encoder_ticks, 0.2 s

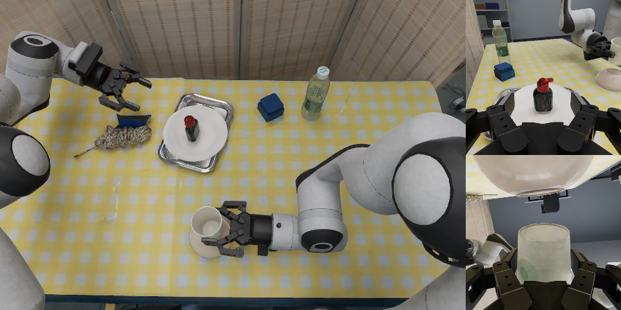R joints -23 27 26 -161 97 100 -45, 268 34 133, 10 99 1, -99 10 12, 64. L joints 27 58 -16 -67 -43 77 86, 630 221 174, -31 -90 -31, -94 33 0, 72. Camera 126 -22 898, 40 -1 -92, -3 -100 0
1787,2356,2345,220,3154,3189,1538,64,2358,2707,1870,1283,1563,2929,3032,72

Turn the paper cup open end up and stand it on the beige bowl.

1803,2377,2349,230,3162,3204,1467,64,2358,2707,1870,1283,1563,2929,3032,72
